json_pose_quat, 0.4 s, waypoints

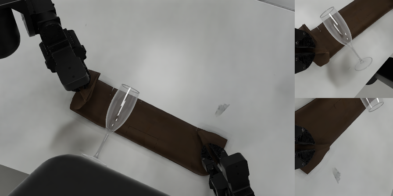R 222 -140 36, 53 42 -74, 62 -78 0, 9. L 269 219 137, -28 -20 -94, -70 71 6, 9. Camera 144 4 966, 17 6 -98, 31 -95 0
{"right": {"position": [0.222, -0.140, 0.036], "rotation": [0.121, -0.880, -0.307, -0.340], "gripper": 0.009}, "left": {"position": [0.269, 0.219, 0.137], "rotation": [0.171, 0.379, -0.909, 0.036], "gripper": 0.009}}

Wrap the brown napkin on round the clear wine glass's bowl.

{"right": {"gripper": 0.000}, "left": {"position": [0.260, 0.163, 0.167], "rotation": [0.134, 0.393, -0.909, -0.030], "gripper": 0.000}}
